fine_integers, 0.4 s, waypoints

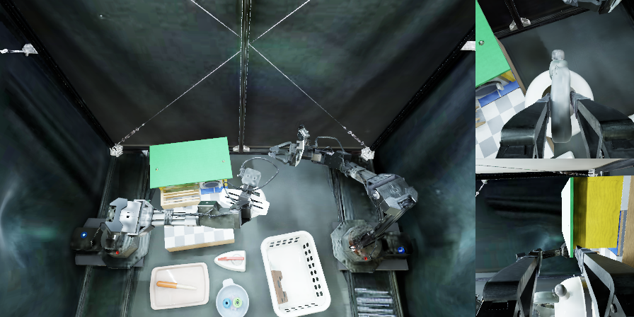R 307 -116 244, 13 99 1, 0 1 -100, 36. L 122 -27 297, 63 -22 -74, -31 -95 2, 19. Camera -218 11 1244, 44 0 -90, 2 -100 0
30719,-11582,24446,-15603,1013,-1070,3631,12219,-2719,29690,27855,-4293,10687,1930

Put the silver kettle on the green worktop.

30711,-11585,24467,-15596,1002,-1073,3630,16629,6017,35650,27858,-4777,10642,0
